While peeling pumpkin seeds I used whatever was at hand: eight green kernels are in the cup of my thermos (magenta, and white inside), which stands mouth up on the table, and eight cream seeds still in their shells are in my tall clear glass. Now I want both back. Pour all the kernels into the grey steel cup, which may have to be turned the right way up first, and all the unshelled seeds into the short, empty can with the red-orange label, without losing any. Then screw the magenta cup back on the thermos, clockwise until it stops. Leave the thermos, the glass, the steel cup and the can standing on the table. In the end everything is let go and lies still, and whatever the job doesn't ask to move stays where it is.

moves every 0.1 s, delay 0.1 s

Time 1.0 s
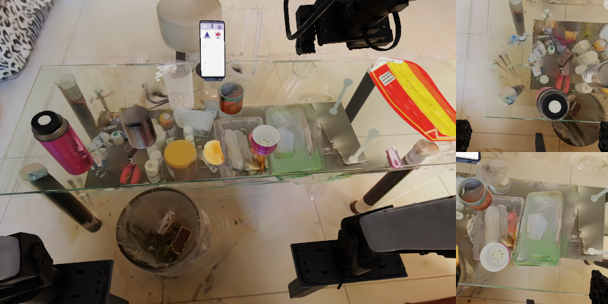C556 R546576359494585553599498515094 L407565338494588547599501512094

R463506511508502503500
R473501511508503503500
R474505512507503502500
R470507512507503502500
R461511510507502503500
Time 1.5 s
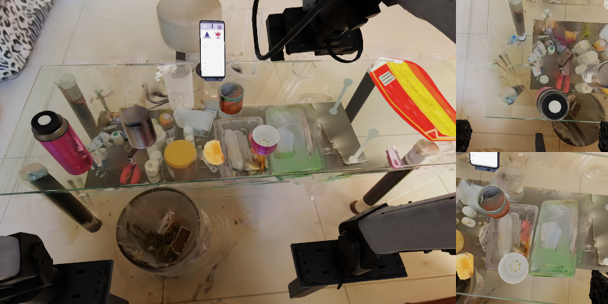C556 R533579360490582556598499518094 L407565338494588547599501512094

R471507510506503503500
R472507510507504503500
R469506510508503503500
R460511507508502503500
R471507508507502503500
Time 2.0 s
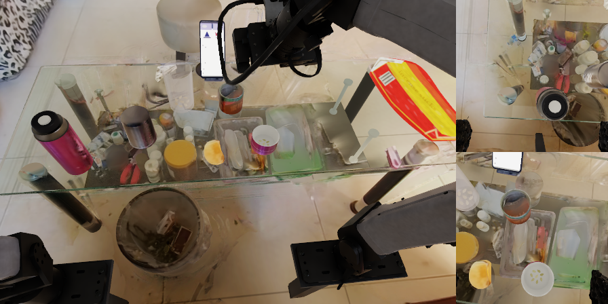C556 R519585360487580558598500522094 L407565338494588547599501512094

R472507509507503503500
R469507508508503504500
R459511506508502504500
R470509505506503503500
R471508507507504504500
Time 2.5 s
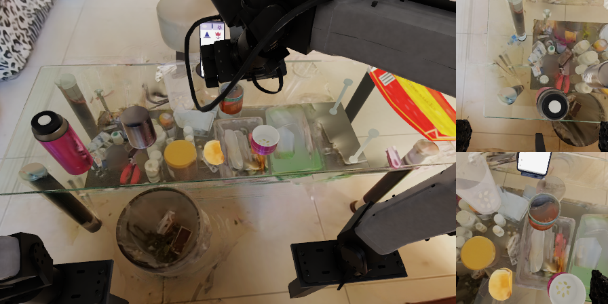C556 R506592359484578560597500525094 L407565338494588547599501512094

R469507506508503504500
R461512503508502504500
R458516502508502504500
R459516502508502504500
R459514502509503505500
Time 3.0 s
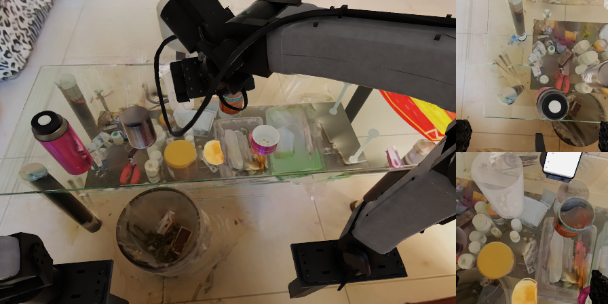C556 R492598357482575563596500528094 L407565338494588547599501512094

R459513502509503505500
R459514501509503505500
R459513501509503505500
R458511500509502506500
R457509500510502507500
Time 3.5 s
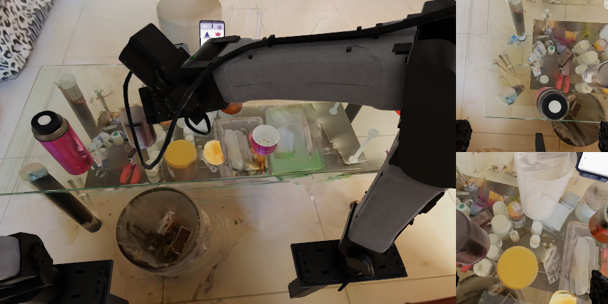C556 R477609354480572566595498531094 L407565338494588547599501512094

R456506501510502508500
R456504501510502508500
R460501501510502508500
R466499501509503507500
R472497502508503507500
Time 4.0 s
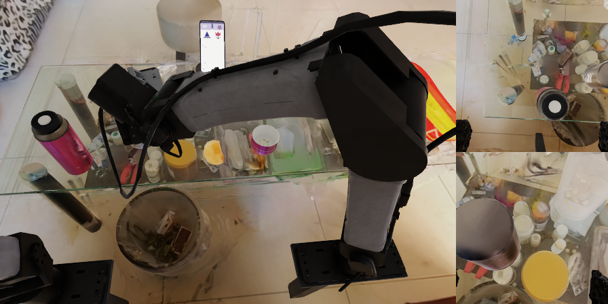C556 R464617351477568570594498534094 L407565338494588547599501512094

R475496503507503507500
R482493504506503506500
R485494502505502505500
R486494501504502504500
R486496500503501503500
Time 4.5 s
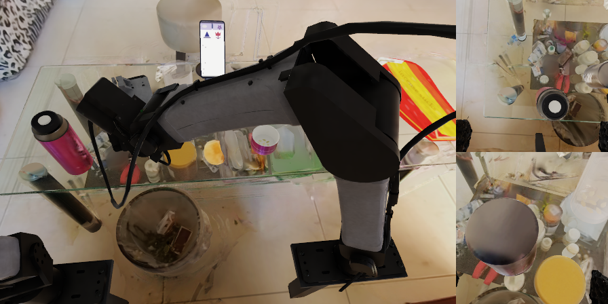C556 R460619350475566571594499534094 L407565338494588547599501512094

R486498499503501502500
R487499498503501502500
R487499497503500501500
R489498499503501502500
R490496501503501502500
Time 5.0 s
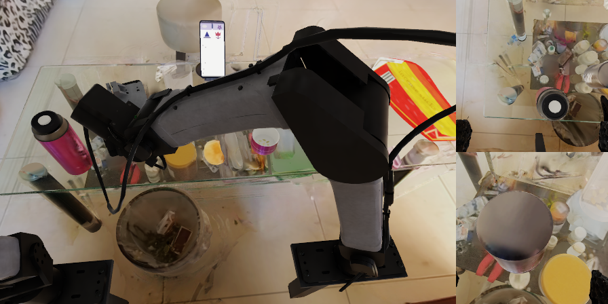C556 R457622348474566570593498536094 L407565338494588547599501512094

R492494502503502503500
R492493503503502503500
R492493502503502503500
R492493502503502503500
R494494502503502502500
R496497502
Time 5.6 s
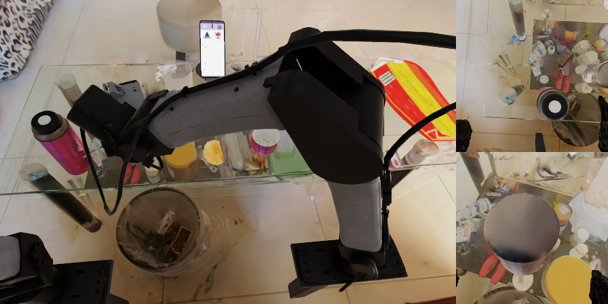C556 R456620349474565571593498535094 L407565338494588547599501512094

R499498502
hold
hold
hold
hold
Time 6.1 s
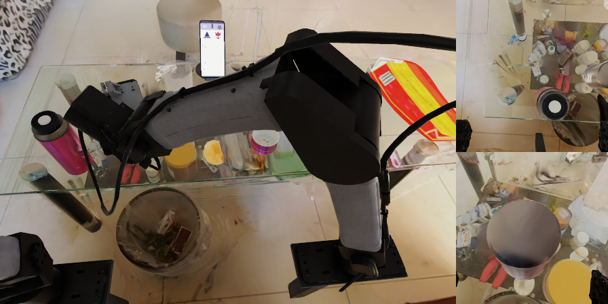C556 R455620349475564573594499534094 L407565338494588547599501512094

hold
R495503502499498501500
R490506504499496502500
R487513511499496502500
R485517517499496502500
R486521521499496501500
R489521525499496500500
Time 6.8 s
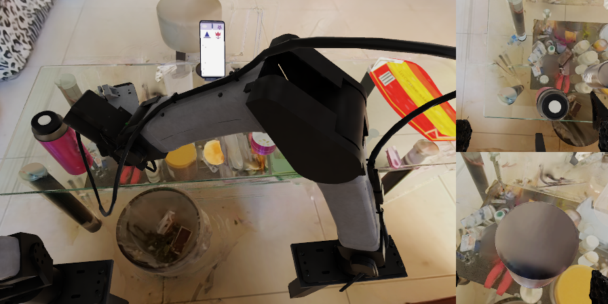C556 R451626353473563573594500535094 L407565338494588547599501512094

R492519525499497500500
R492516522498497500500
R495511516498498500500
R499506512498499499500
R501503508
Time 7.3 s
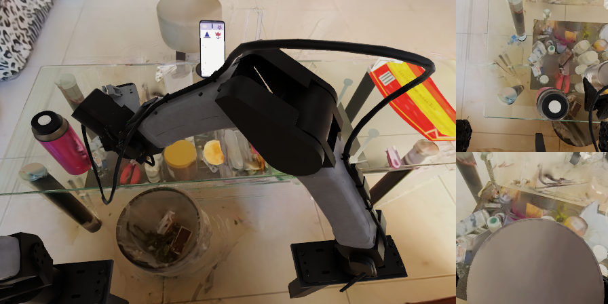C556 R449630359474563573594500534094 L407565338494588547599501512094

R501503506
R503505505498498498500
R503506504498498498500
R504506504498498498500
R504506504498498498500
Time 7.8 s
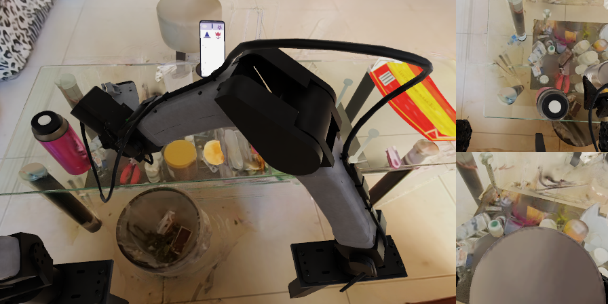C556 R449630360473562574594501534094 L407565338494588547599501512094

R503506503498498498460
R501506501498498498460
R500505498499498499460
R500505497499499499460
R500505497498499499460
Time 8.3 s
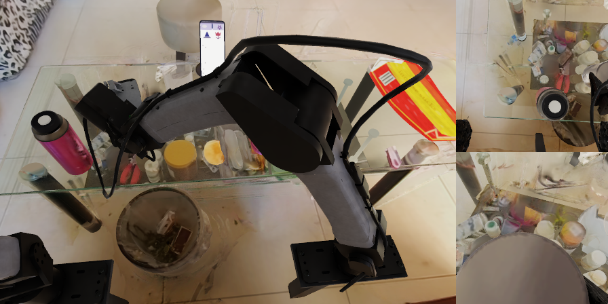C556 R449630361473563573594500535067 L407565338494588547599501512094

R501505498499499499460
R501501498
R501497498
R502486498
R502475498
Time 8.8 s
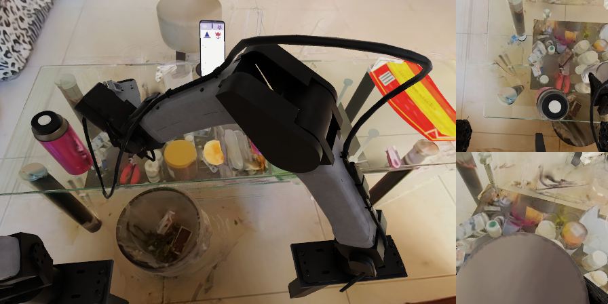C556 R449630361472563573594500535067 L407565338494588547599501512094

R502470498
R503464499
R503465500
R502465501502502502490
R502466502503502503490
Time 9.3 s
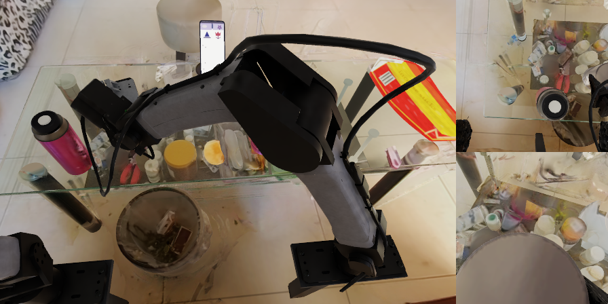C556 R449630360474567570593497537067 L407565338494588547599501512094

R501466502503502504490
R501466502503502504490
R501466502503502504490
R500467503503502505490
R498470504504502505490
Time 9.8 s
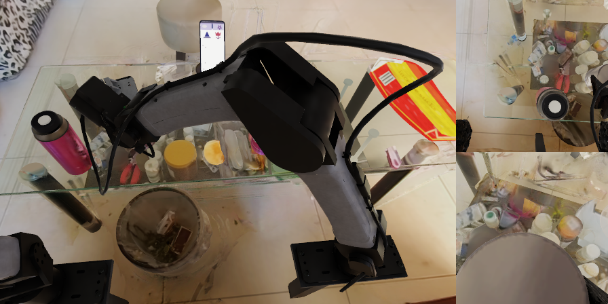C556 R450626360474567570593497537067 L407565338494588547599501512094

R499481503503502504490
R501494502
R503503501
R503505501
R502505501
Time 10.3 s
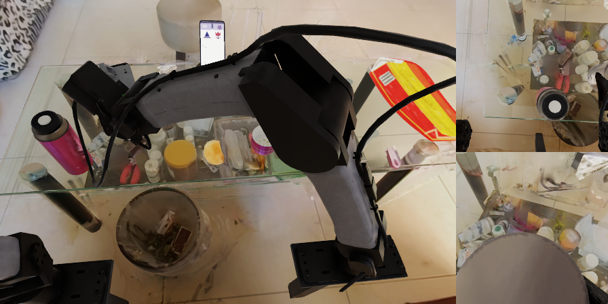C556 R449620360472564572593500536067 L407565338494588547599501512094

R502505500
R501505500
R501505500
R501505499
R500505499
R500505499
R501505499
R500505499
R500505499
R500504500
R500504500
R500504500
R500506494493498502490 L503498502502499499500
R499508489487498506490 L506496504505499497500
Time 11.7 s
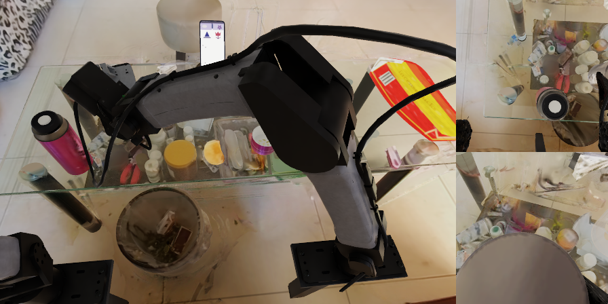C556 R450620361473564572594500535067 L407565338494588547599501512094

R501508485480498510490 L511498505506499495500
R503505483475498512490 L516498505508499494500
R506497483473498515490 L524498504510499492500
R506488482472499517490 L529497503511499491500
R504481481473499519490 L532498502511500490500
